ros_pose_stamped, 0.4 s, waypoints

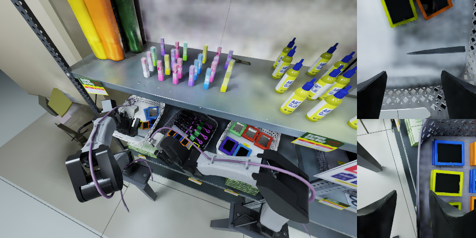R 122 162 64, 30 72 -63, 95 -25 18, 40. L 174 396 62, 55 -2 -83, -4 -100 0, 66. Camera -120 1 700, 58 22 -79, 35 -94 0
right_pose: {position: {x: 0.1224, y: 0.1618, z: 0.0640}, orientation: {x: -0.690, y: -0.582, z: -0.384, w: 0.195}}
right_gripper: {position: 0.0399}
left_pose: {position: {x: 0.1740, y: 0.3958, z: 0.0625}, orientation: {x: 0.957, y: -0.018, z: 0.289, w: 0.004}}
left_gripper: {position: 0.0662}

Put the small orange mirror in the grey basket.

right_pose: {position: {x: 0.1211, y: 0.1615, z: 0.1179}, orientation: {x: -0.693, y: -0.575, z: -0.386, w: 0.199}}
right_gripper: {position: 0.0400}
left_pose: {position: {x: 0.2205, y: 0.3904, z: 0.0653}, orientation: {x: 0.917, y: -0.149, z: 0.359, w: 0.083}}
left_gripper: {position: 0.0763}
